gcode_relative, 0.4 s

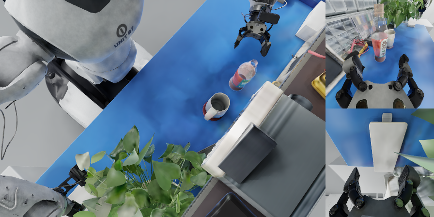R 253 -474 86, -1 0 -100, 100 2 -1, 110. L 392 364 134, 42 -90 -8, -91 -42 0, 102. Camera 432 -190 1050, -15 18 -97, 76 65 0

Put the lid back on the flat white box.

T1 G91 G1 X-48.1 Y-0.2 Z2.4 A0.0 B0.0 C0.0 S110.0
T2 G91 G1 X0.0 Y0.0 Z0.0 A0.0 B0.0 C0.0 S103.5
